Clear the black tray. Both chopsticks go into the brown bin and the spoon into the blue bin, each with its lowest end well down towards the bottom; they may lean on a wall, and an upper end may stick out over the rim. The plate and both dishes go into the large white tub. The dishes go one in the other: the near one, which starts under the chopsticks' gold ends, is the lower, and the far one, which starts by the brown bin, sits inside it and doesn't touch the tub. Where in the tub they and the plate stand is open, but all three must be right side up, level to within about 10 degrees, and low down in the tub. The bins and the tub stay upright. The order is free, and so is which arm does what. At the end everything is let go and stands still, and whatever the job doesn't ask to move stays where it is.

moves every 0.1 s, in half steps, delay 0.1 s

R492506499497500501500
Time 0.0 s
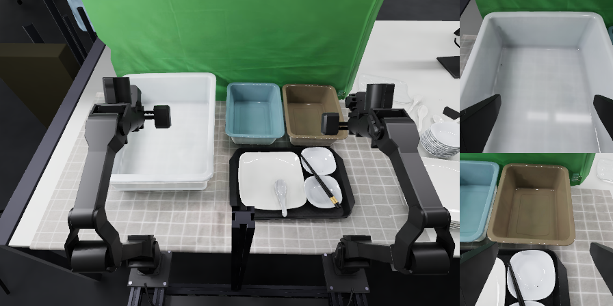C556 R589654384502569573600499498087 L436648386497566575600502502087

R472522495494498505500
R445544489489498509500
R423566480481498513500
R406580466477496512500
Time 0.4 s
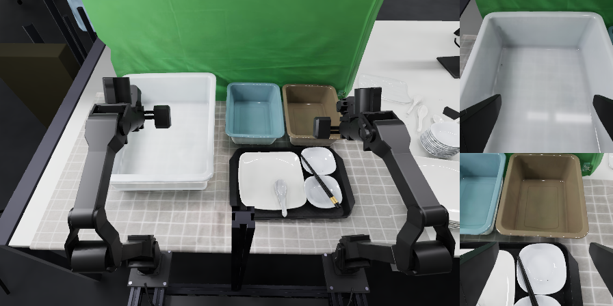C556 R582660382499573569600503499086 L436648386497566575600502502086

R396592450474496511500
R395600435472498508500
R401600420473498504500
R413596410475498498500
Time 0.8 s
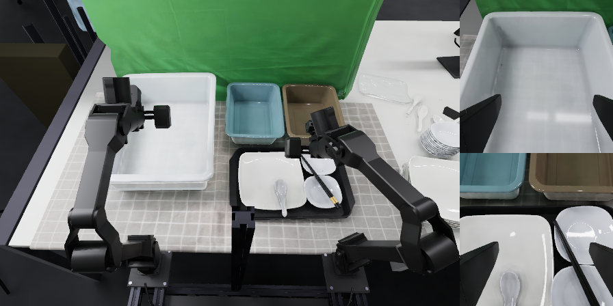C556 R562679371493584554600508500086 L436648386497566575600502502086

R428590408478498495500
R445580409483500493500
R461570416488500492500
R474554429492500491500
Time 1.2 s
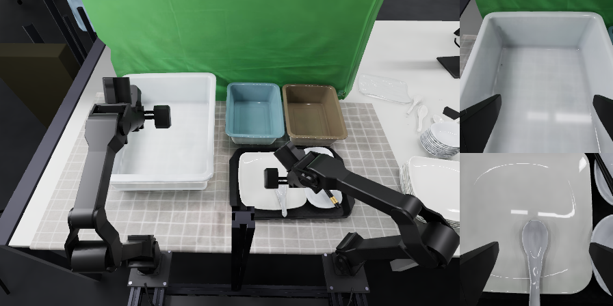C556 R549696352497590543600503500086 L436648386497566575600502502086

R487540448496500492500
R493522468
R498508487
hold
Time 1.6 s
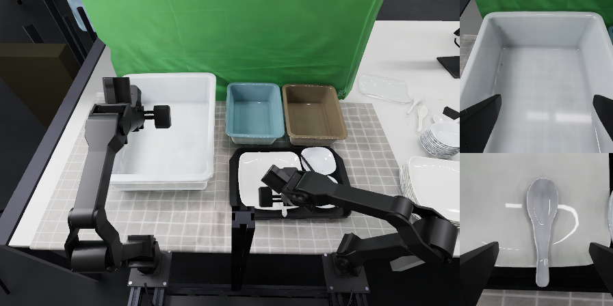C556 R547702343501591541600498500086 L436648386497566575600502502086

hold
hold
hold
R499508504499498502460
R499516508499498502460
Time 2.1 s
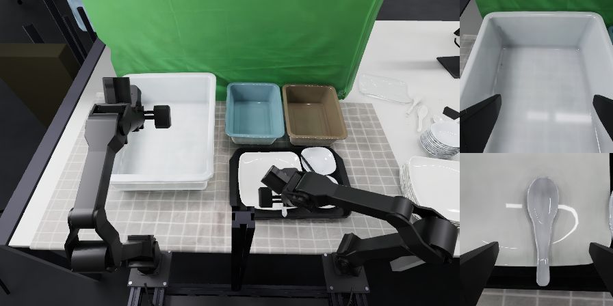C556 R547703343501591541600499500079 L436648386497566575600502502086

R499520508500498500467
R498520506498500499489
R498518506500500500508
R501516504
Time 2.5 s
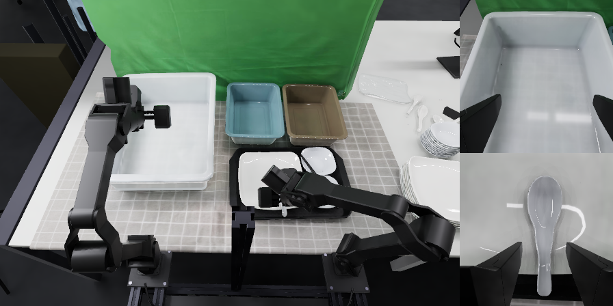C556 R547706345500591541600499501041 L436648386497566575600502502086

R501512504
R501512504
R501512503
R501512503
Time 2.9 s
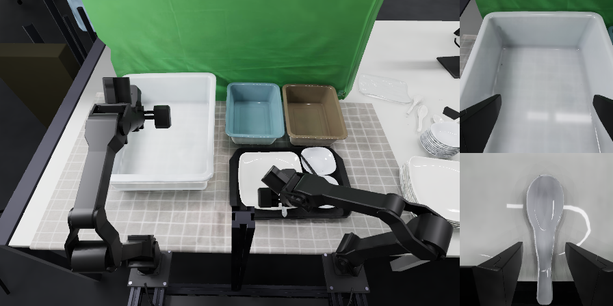C556 R547708345500591541600500501040 L436648386497566575600502502086

R499510502
R499510502
R499510502
R499510502
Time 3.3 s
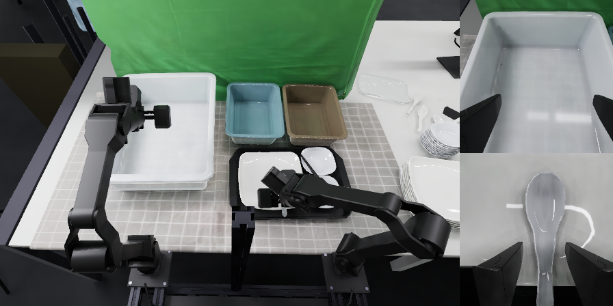C556 R547710346500591541600500501040 L436648386497566575600502502086

R499510502
R501510503
R501510503
R499510502
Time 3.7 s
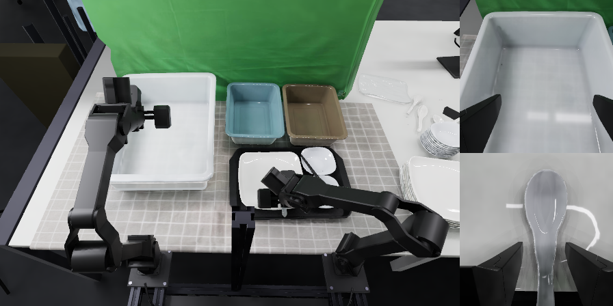C556 R547712346500591541600500501040 L436648386497566575600502502086

R499510502
R499508502
R500506500
hold
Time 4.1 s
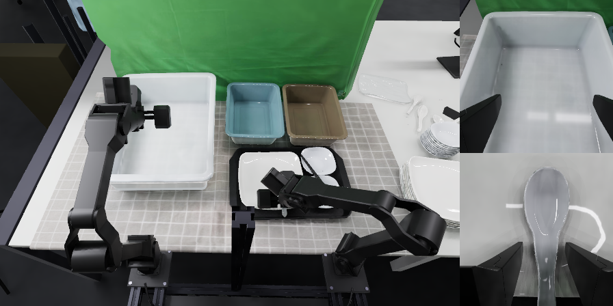C556 R547713347500591541600500501040 L436648386497566575600502502086

hold
hold
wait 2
R498500499498500499460
R500500500498500499460
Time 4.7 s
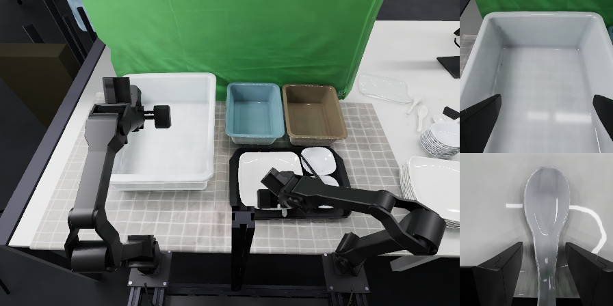C556 R547714347500591541600499501032 L436648386497566575600502502086

R500500500500498500475
R502502501500500500481
R500500500500500500481
R500500500500500500481
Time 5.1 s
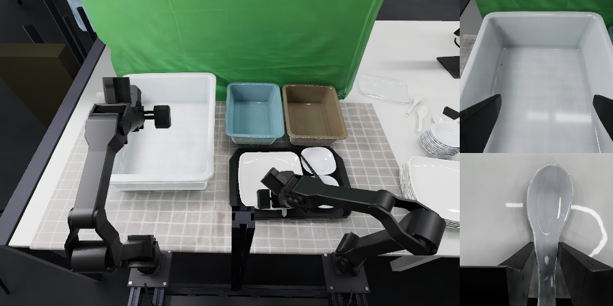C556 R547714347500591541600499501019 L436648386497566575600502502086

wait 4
R501472504
R501446509
R495426542504494501490
R494424572506490502490
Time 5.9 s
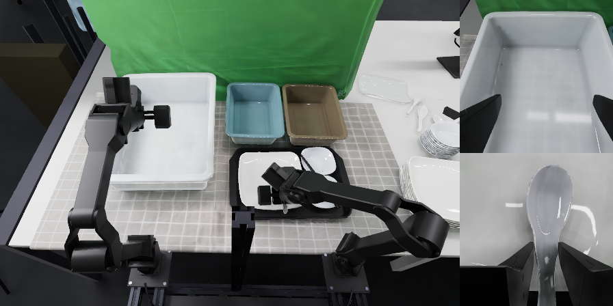C556 R547707349500591540600499502019 L436648386497566575600502502086

R492424592508488502490
R491428594508488501490
R491430594508486501490
R491430594508486501490
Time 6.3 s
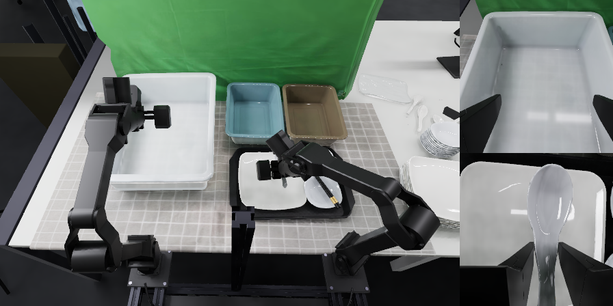C556 R545693366496590544600500509019 L436648386497566575600502502086

R491430594508486501490
R493432594508488501490
R493432596508488501490
R491430596508488501490
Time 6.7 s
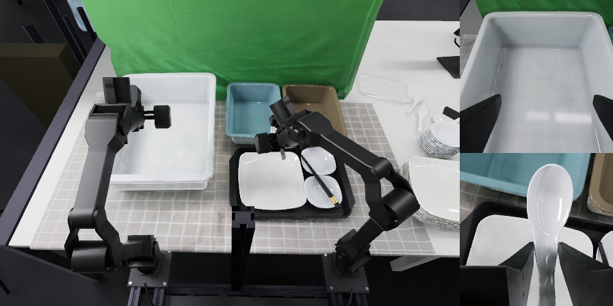C556 R543681386491588547598500519019 L436648386497566575600502502086

R491428594508488501490
R491430594508486501490
R495440582506488500490
R496448572506490500490
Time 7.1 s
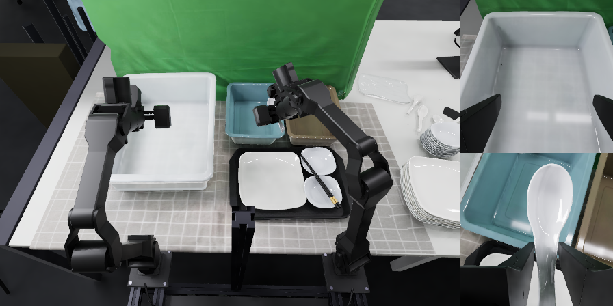C556 R541668405486585550596500527019 L436648386497566575600502502086

R496472539
R496488511
hold
hold
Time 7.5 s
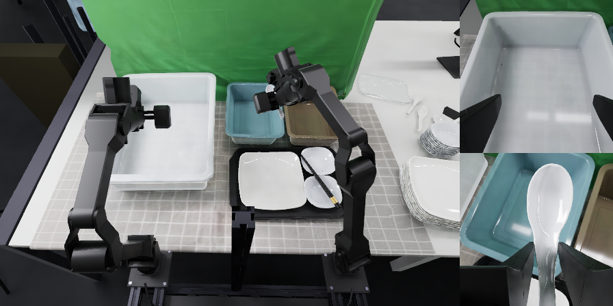C556 R540664412484585551595499530019 L436648386497566575600502502086

hold
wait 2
R496522513496500499490
R488584538487500496490
R479660560477500493490
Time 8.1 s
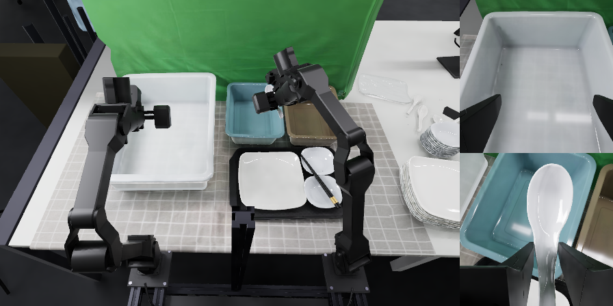C556 R540667414485585550595499530019 L436648386497566575600502502086

R478710564471500491490
R484704550473500492490
R493640527483500495490
R497558510494500498490
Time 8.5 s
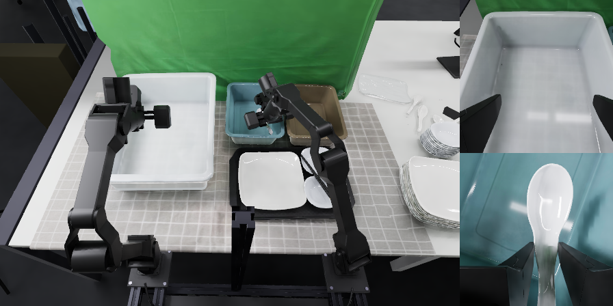C556 R537705423490594533595499530019 L436648386497566575600502502086

R497510501
hold
hold
hold
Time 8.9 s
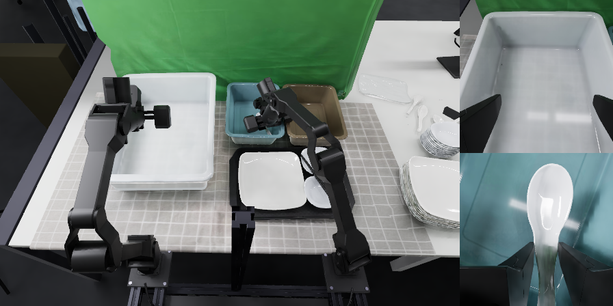C556 R537709424490594532595500530019 L436648386497566575600502502086

hold
hold
R500502500498500499519
R500500500500500500519
R501502498500500500518
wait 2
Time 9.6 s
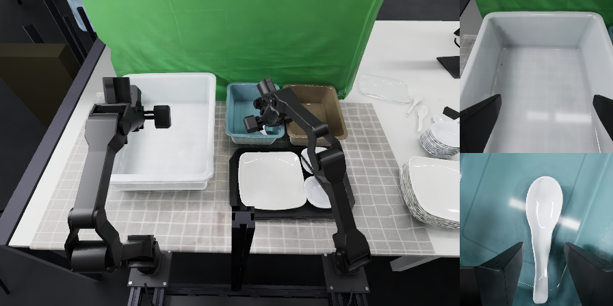C556 R537709424490594532595499530038 L436648386497566575600502502086

hold
hold
hold
R503470490504500501500
R507440479508500502500
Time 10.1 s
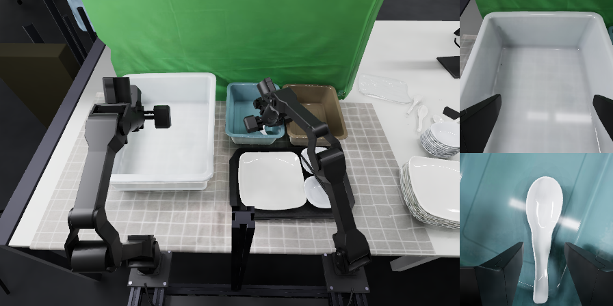C556 R537708424490594532595499530038 L436648386497566575600502502086

R516414463511500504500
R524406451511498504500
R536414438511496504500
R545420432511494504500
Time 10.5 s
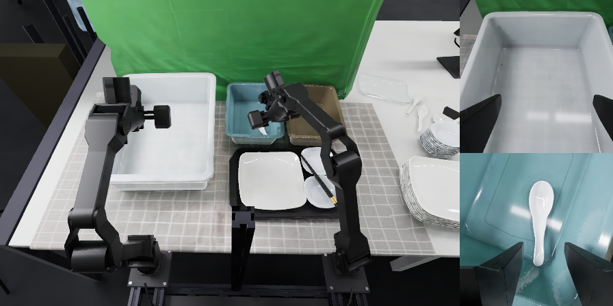C556 R540691416488591539595500531038 L436648386497566575600502502086

R543436438510494503500
R536442446508496502500
R520468471
R507490490
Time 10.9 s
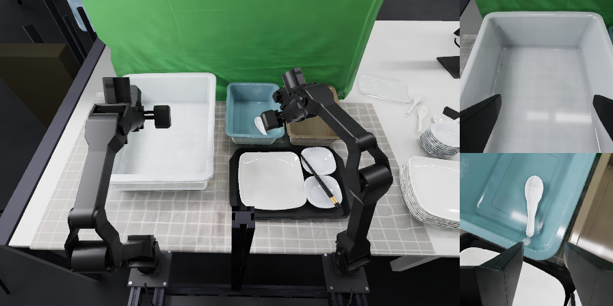C556 R548678405485588544594500533038 L436648386497566575600502502086

hold
hold
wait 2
R505500497
R514502490
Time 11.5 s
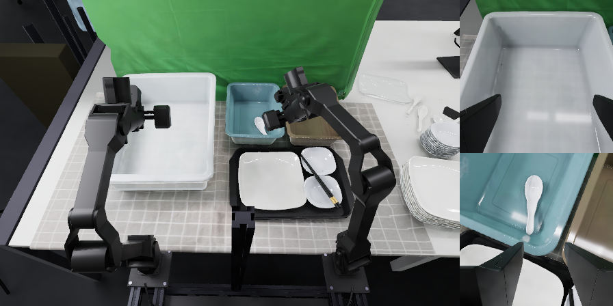C556 R548677405484588544594500534038 L436648386497566575600502502086

R532502479
R548504469501498498500
R558508457
R566514445500496500500
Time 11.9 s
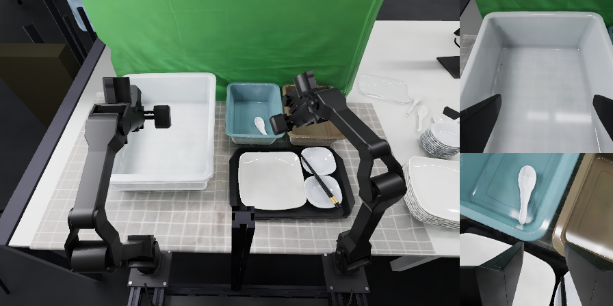C556 R555678400485588544594499534038 L436648386497566575600502502086

R571518434
R572526426500496500500
R569534421
R560540416502496501500
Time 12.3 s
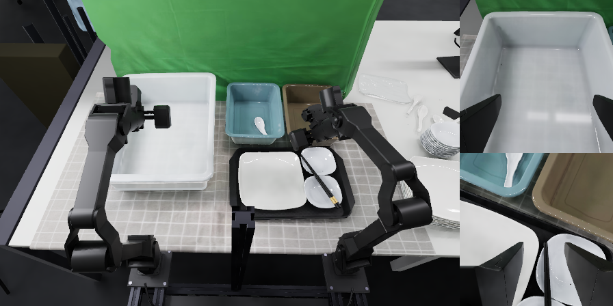C556 R570682386483588544593500536038 L436648386497566575600502502086

R554546414
R547550416504496499500
R540554420
R531552430
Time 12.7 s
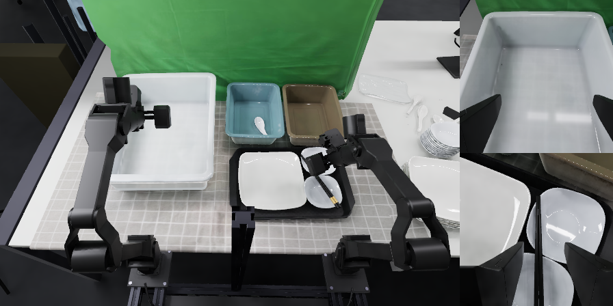C556 R580690369481587545592500538038 L436648386497566575600502502086

R522550438502498501500
R514542450
R510532463
R505518478
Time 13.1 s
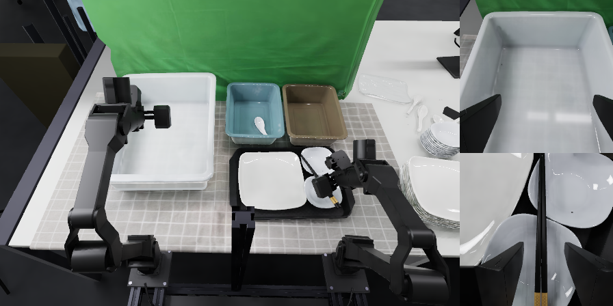C556 R584699357480587546592500539038 L436648386497566575600502502086

R502508492
hold
hold
hold
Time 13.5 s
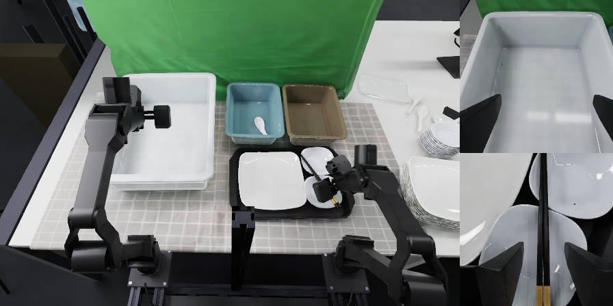C556 R585701355480586546592500539038 L436648386497566575600502502086

hold
R499514504
R498542514
R496564520502500501500
R496554513
R498526506
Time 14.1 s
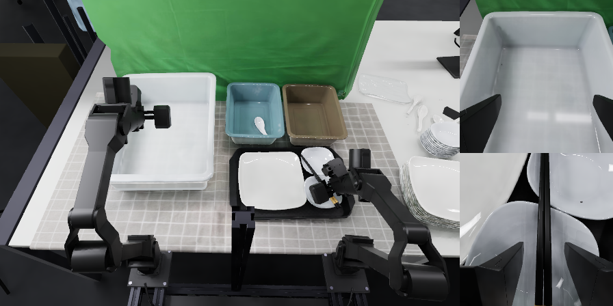C556 R584709357480586547592500540038 L436648386497566575600502502086

R499504502
hold
hold
hold
R502500501500502500461
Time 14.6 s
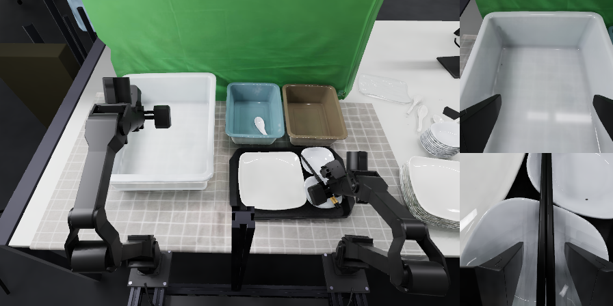C556 R584711358480586547592500540038 L436648386497566575600502502086

R502500501500500500461
R502500501500500500477
R500500500501500498489
R498500499500500500489
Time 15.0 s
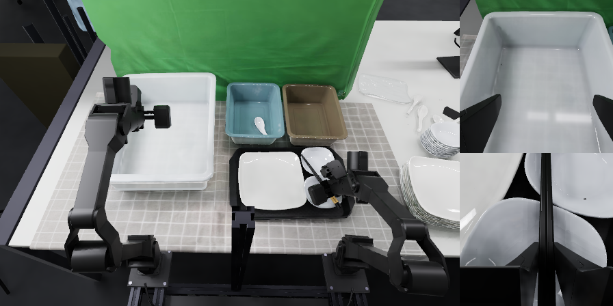C556 R584711358480586547592500539011 L436648386497566575600502502086

R500500500500500500489
hold
hold
hold
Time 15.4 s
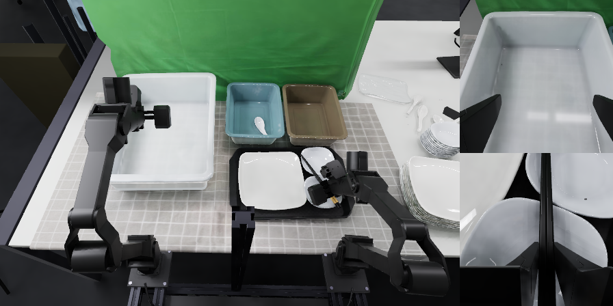C556 R584711358480586547592500539010 L436648386497566575600502502086

hold
R500474500
R500446500
R500414506
R503398511500502500490
R506404542502506501490
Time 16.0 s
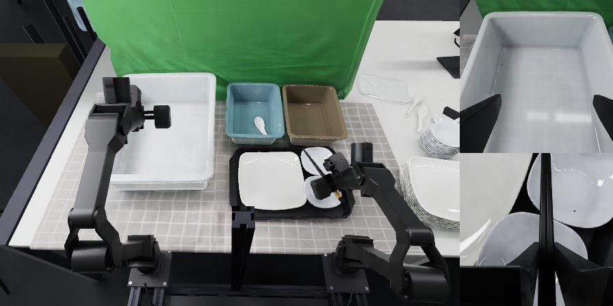C556 R584699359480586547592500539010 L436648386497566575600502502086

R509420570502510501490
R512432588500512500490
R511434590500512500490
R511436590500510500490
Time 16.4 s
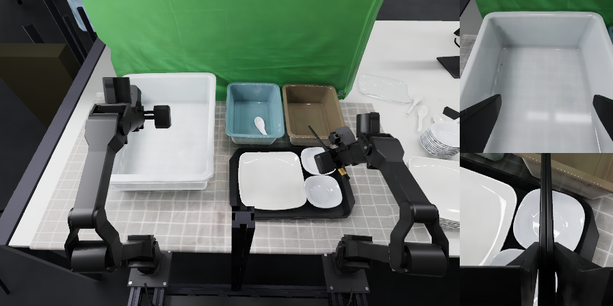C556 R586684373484586548594499533010 L436648386497566575600502502086

R511436590500510500490
R511436590500512500490
R511436590500512500490
R511436590500512500490
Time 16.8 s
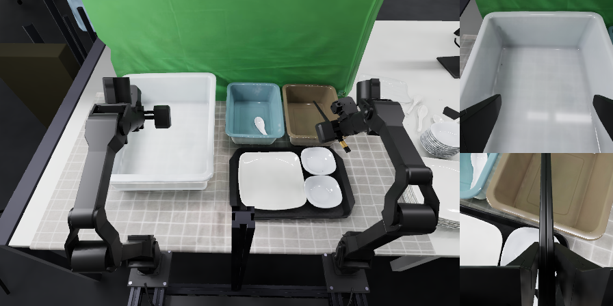C556 R588672391488586549597499526010 L436648386497566575600502502086

R511436590500510500490
R511444579500510500490
R508450568500508500490
R503474537
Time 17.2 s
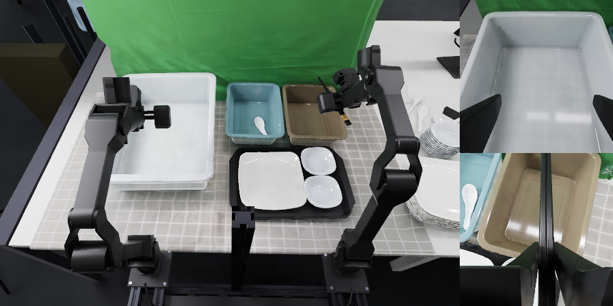C556 R591660409492587549598499519010 L436648386497566575600502502086

R501492511
hold
hold
hold
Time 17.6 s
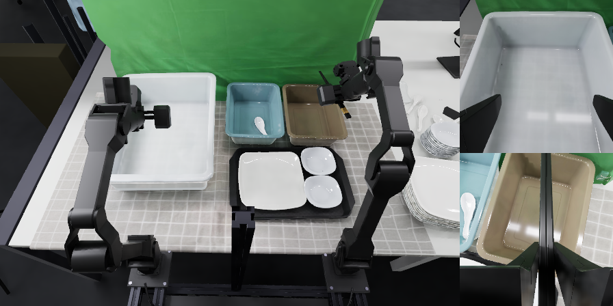C556 R591659412492587549598499518010 L436648386497566575600502502086

hold
R499526516498500499490
R494594557490500499490
R489682589480500498490
R484738591474500496490
R481732565476500497490
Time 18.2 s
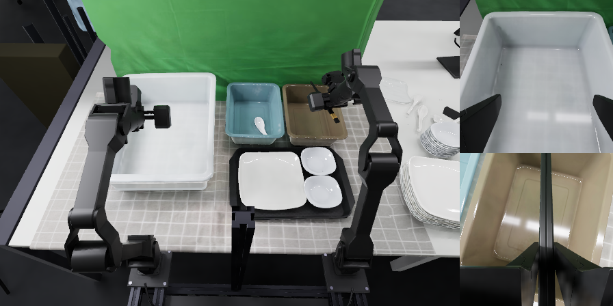C556 R589683423493591541598499518010 L436648386497566575600502502086

R485660533484500497490
R494568511494500498490
R501510503
hold
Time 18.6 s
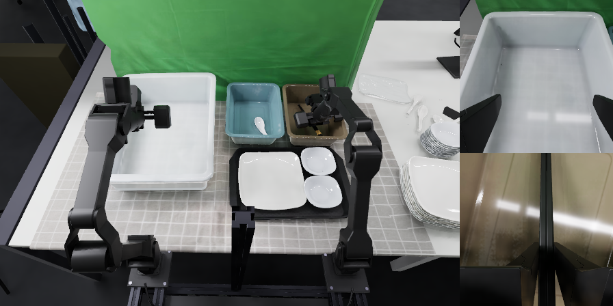C556 R587710429495594532598499519010 L436648386497566575600502502086

hold
hold
R498500499500500500528
R498500499500500500528
R500500500500500500524
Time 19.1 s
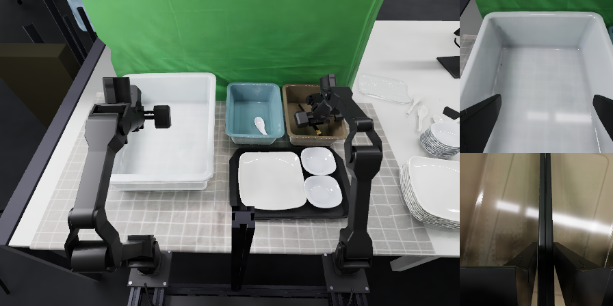C556 R587710429495594533598499518024 L436648386497566575600502502086

hold
hold
hold
hold
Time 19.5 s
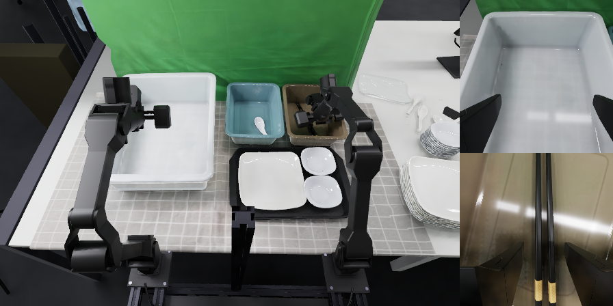C556 R587710429495594533598499518038 L436648386497566575600502502086

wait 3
R503468490504500501500
R504438480508500502500
R517412468510504501500
R526406458512508502500
R544412447512516502500
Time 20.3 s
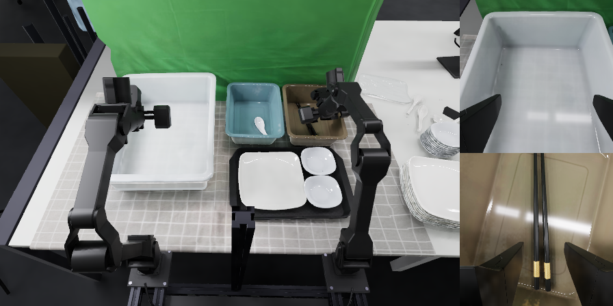C556 R589697424495592538599499517038 L436648386497566575600502502086

R556420442510522501500
R561424442510524501500
R562424442511524499500
R561424442511524499500
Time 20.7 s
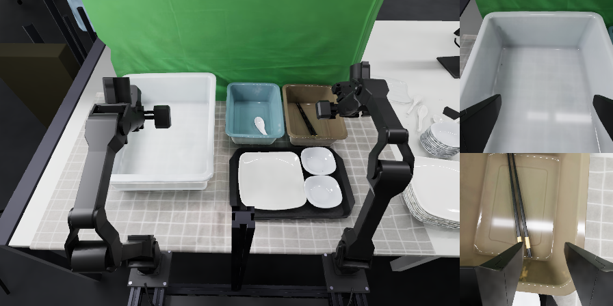C556 R600680414500589545600499502038 L436648386497566575600502502086

R563422440510526501500
R554432448510522501500
R546440456508518501500
R524468476504510499500
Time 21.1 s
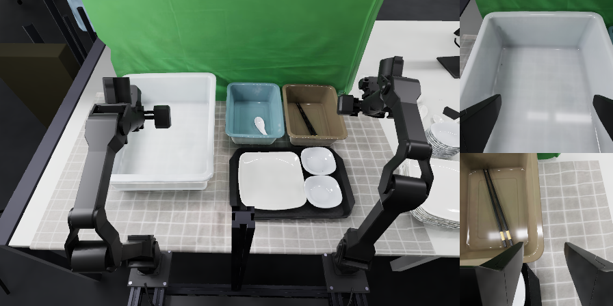C556 R612665403508586551599499486038 L436648386497566575600502502086

R509490492
hold
hold
hold
